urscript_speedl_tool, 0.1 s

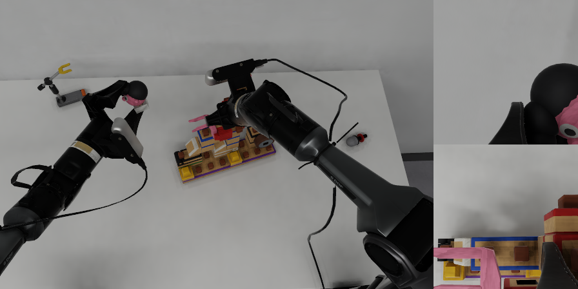R 39 645 383, -16 87 47, 94 0 33, 31. L -170 592 379, 43 13 89, 24 94 -25, 68. Camera 853, 0 90 43, 100 -1 0

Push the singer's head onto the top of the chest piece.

speedl(in_tool([0.000, 0.000, 0.000, 0.00, 0.00, 0.00]), a=5) # right
rq_move(199) # right
speedl(in_tool([-0.018, 0.033, 0.021, -0.01, 0.12, 0.30]), a=5) # left
rq_move(110) # left
